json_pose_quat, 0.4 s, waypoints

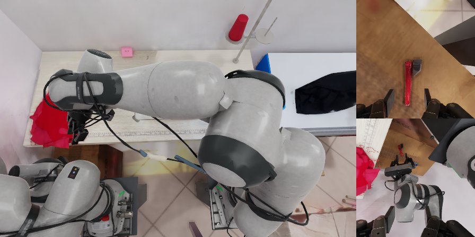R 229 367 221, -54 48 -69, -81 -51 28, 51. L 81 533 -185, -7 -20 -98, -74 -65 19, 51. Camera 67 8 919, 30 -6 -95, -5 -100 5
{"right": {"position": [0.229, 0.367, 0.221], "rotation": [0.065, -0.779, 0.490, 0.386], "gripper": 0.051}, "left": {"position": [0.081, 0.533, -0.185], "rotation": [0.108, 0.908, -0.404, 0.012], "gripper": 0.051}}

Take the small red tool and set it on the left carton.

{"right": {"position": [0.229, 0.367, 0.220], "rotation": [0.064, -0.779, 0.489, 0.387], "gripper": 0.052}, "left": {"position": [0.075, 0.532, -0.125], "rotation": [0.107, 0.909, -0.403, 0.012], "gripper": 0.050}}
